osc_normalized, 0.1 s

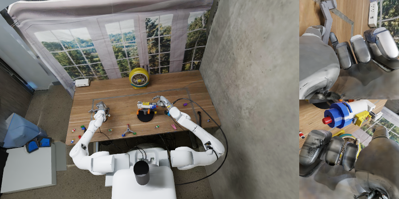R 532 -98 269, 17 85 -50, -89 35 30, 41, tips -40 -140 239, -38 -192 240, -11 -149 138, 8 -150 135, 27 -154 126. L 632 441 25, 20 74 -64, 98 -20 9, 12, tips -49 156 230, -49 176 230, -27 152 133, -6 155 129, 17 164 122. Camera -182 -35 1406, 55 -3 -84, -7 -100 -1

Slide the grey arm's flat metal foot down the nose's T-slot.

[0.000, 0.000, 0.000, 0.000, 0.000, 0.000, 0.08, 0.000, 0.000, 0.000, 0.000, 0.000, 0.000, 0.000, 0.000, 0.000, 0.000, 0.000, 0.000, 0.000, 0.000, 0.000, 0.007, 0.002, 0.026, 0.000, 0.000, 0.000, 1.00, 0.000, 0.000, 0.000, 0.000, 0.000, 0.000, 0.000, 0.000, 0.000, 0.000, 0.000, 0.000, 0.000, 0.000, 0.000]
